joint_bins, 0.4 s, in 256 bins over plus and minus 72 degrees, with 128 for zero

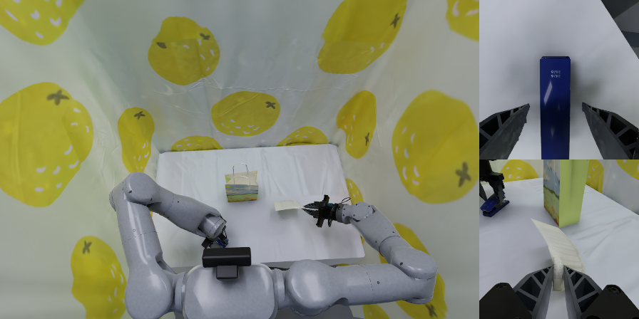R joints -14 -2 -32 -87 58 -26 46, 324 -312 127, 35 75 -56, 91 -42 0, 8. L joints -7 -69 54 -118 -36 37 -20, 232 92 35, 0 -1 -100, -79 62 0, 59. Camera -15 -39 1239, 47 1 -88, -3 -100 -2

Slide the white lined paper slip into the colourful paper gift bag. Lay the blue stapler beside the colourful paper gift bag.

128 128 128 128 128 128 128 0 128 128 128 128 128 128 128 0
